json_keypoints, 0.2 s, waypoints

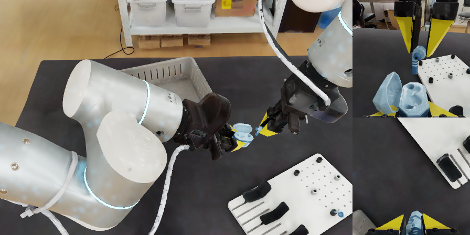R 503 -146 184, 6 35 -93, -98 20 1, 15. L 501 -91 141, 14 -80 -58, -98 -17 0, 23. Camera 101 47 681, 66 0 -75, -1 -100 -1
{"right": {"points": [495.6, -188.9, 295.5, 520.3, -149.8, 183.4, 485.7, -142.9, 183.7]}, "left": {"points": [484.3, 5.2, 210.8, 480.1, -94.4, 140.8, 522.0, -87.0, 140.7]}}

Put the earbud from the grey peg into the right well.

{"right": {"points": [494.2, -175.9, 294.8, 511.3, -134.7, 183.0, 491.7, -130.6, 183.3]}, "left": {"points": [482.9, 4.4, 211.0, 490.9, -92.9, 140.4, 510.5, -89.1, 140.3]}}
